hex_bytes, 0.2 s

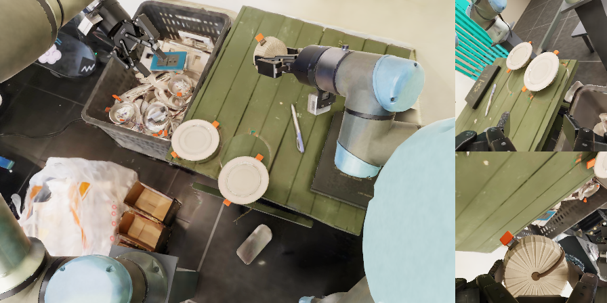R 43 590 448, -56 54 62, -83 -34 -45, 77. L -239 639 477, 61 54 -58, -74 64 -18, 66. Camera 765, -9 93 36, 100 9 0

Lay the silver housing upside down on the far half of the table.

8B96037CB919A887FA9237BCA377885F15F36CC000
